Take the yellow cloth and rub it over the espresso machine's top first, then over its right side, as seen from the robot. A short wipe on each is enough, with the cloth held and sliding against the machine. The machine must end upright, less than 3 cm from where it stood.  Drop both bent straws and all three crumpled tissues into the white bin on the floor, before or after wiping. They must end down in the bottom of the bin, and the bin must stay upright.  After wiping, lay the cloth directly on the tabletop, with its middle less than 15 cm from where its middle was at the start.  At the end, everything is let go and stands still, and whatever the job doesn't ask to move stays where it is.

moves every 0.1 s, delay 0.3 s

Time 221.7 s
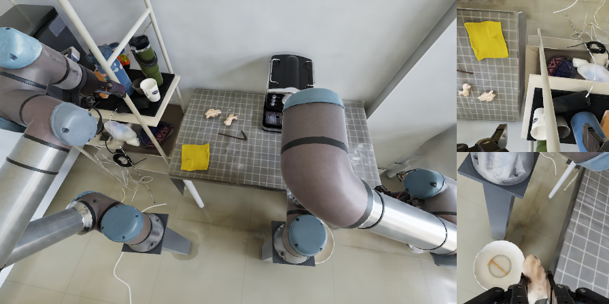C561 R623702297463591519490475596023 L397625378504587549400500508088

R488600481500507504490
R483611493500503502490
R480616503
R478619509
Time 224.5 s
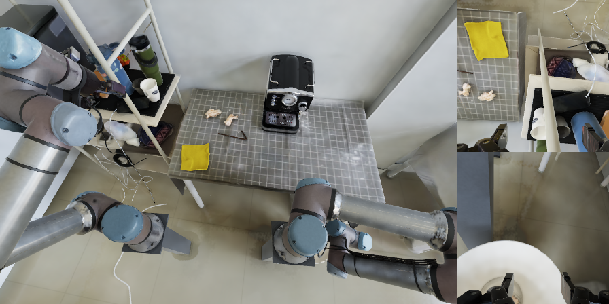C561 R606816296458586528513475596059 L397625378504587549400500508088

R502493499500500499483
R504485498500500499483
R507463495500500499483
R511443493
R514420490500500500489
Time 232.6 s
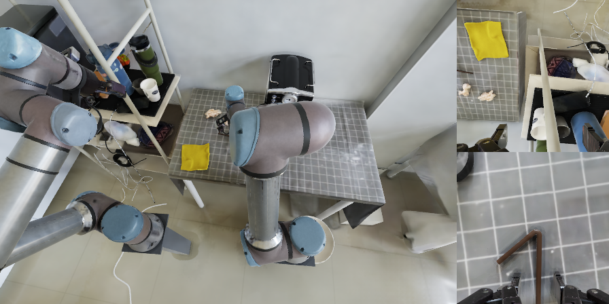C561 R500730402500600500472500404042 L397625378504587549400500508088

R500500500500500500465
R500500499500500500479
R500497499500500500493
R500497499500500500494
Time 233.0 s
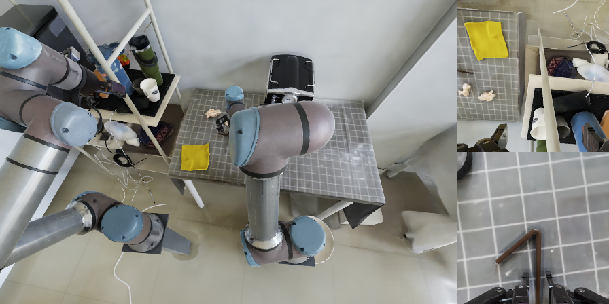C561 R500730402500600500472500404014 L397625378504587549400500508088

R500497499500500500494
R500497499500500500494
R501497500
R501497500
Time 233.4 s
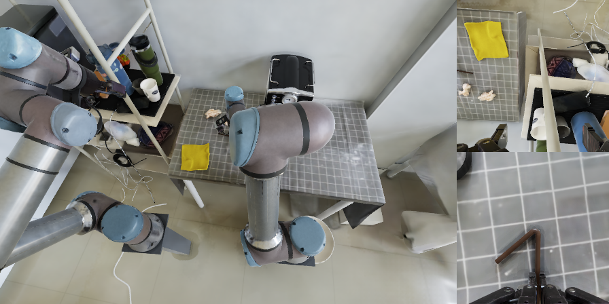C561 R500730402500600500472500404006 L397625378504587549400500508088

hold
hold
R500491501
R500483501
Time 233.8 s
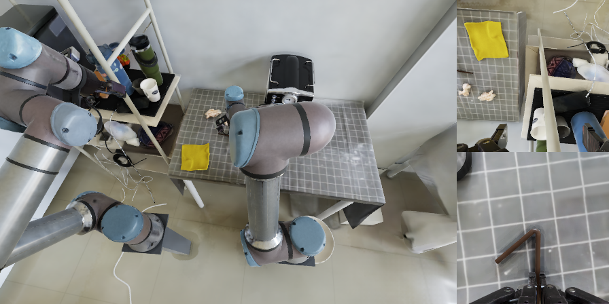C561 R500729402500600500472500404006 L397625378504587549400500508088

R500464501
R500448501
R500448501
R500452501
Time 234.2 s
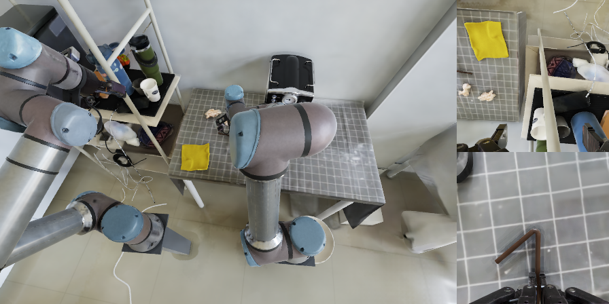C561 R500726401500600500472500404006 L397625378504587549400500508088

R500467501
R500479501
R500489501
R500495501
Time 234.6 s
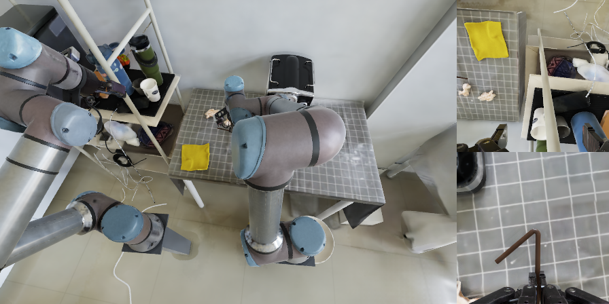C561 R500716401500600500472500404006 L397625378504587549400500508088

R500498501
hold
hold
hold
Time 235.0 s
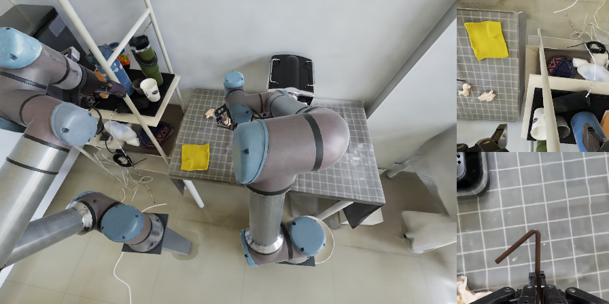C561 R500712401500600500472500404006 L397625378504587549400500508088

hold
R499499492500501500494
R498497485500502500494
R500493464500506500494
R501489445500510500494
R516486433500514500494
R530484426500517500494
R556485430500520500494
